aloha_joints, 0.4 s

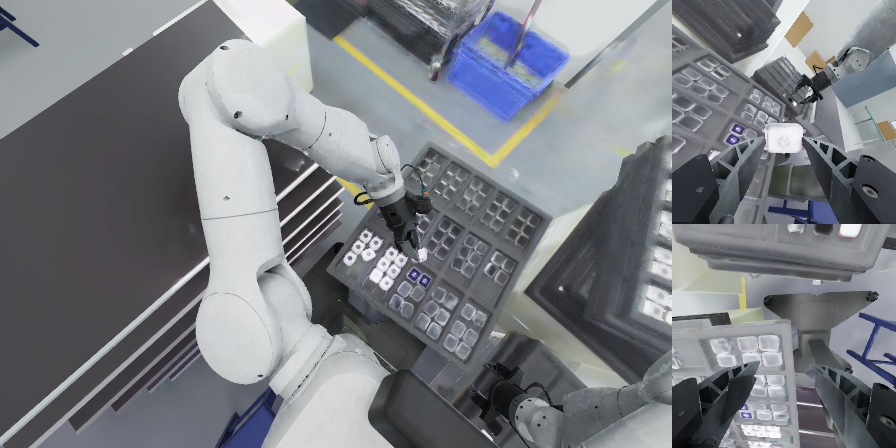R joints 23 -87 -120 -134 -116 28 29, 178 -289 132, 6 16 -98, -100 4 -6, 60. L joints 147 48 -110 -107 -108 7 -47, 296 54 278, -22 -82 -53, -73 -22 65, 43. Camera 93 144 939, 19 16 -97, 65 -76 0
[2.574, 0.830, -1.916, -1.872, -1.877, 0.115, -0.829, 0.54, 0.406, -1.518, -2.096, -2.335, -2.031, 0.487, 0.504, 0.76]

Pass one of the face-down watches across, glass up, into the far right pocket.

[2.748, 0.839, -2.073, -1.682, -2.077, 0.203, -1.081, 0.00, 0.624, -1.460, -2.052, -2.305, -1.674, 0.778, 0.002, 0.77]
